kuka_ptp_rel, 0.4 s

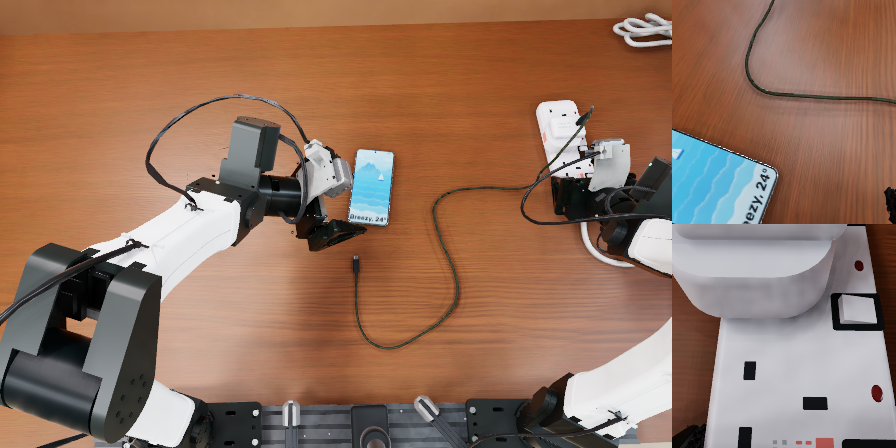R joints -27 111 41 24 -22 -22, 397 -389 19, 75 4 -66, 5 -100 0, 69. L joints -18 101 51 -4 52 41, 321 9 119, 11 -86 -50, -98 -18 10, 88. Camera 59 24 770, 33 2 -94, -1 -100 -2

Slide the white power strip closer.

R: PTP_REL {A1 -1.83, A2 -3.20, A3 -2.09, A4 -10.30, A5 -11.24, A6 -17.20}
R: GRIP(28.0)
L: PTP_REL {A1 -3.33, A2 10.65, A3 11.93, A4 -8.52, A5 4.50, A6 9.89}
L: GRIP(88.2)
